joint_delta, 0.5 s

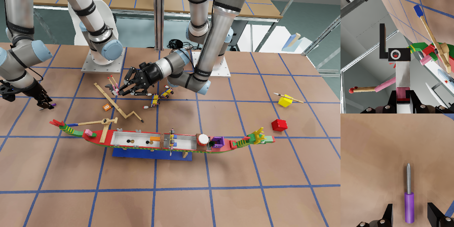R joints 43 -79 134 -146 -89 13, 374 -583 20, 0 -1 -100, -87 -49 0, 48. L joints -116 -126 -124 66 63 127, 454 -136 248, 60 -80 -8, 41 40 -82, 18. Camera 816 17 706, -50 7 -86, 2 100 6

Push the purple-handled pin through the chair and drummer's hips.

R499504505487504498460 L500500500500500500482
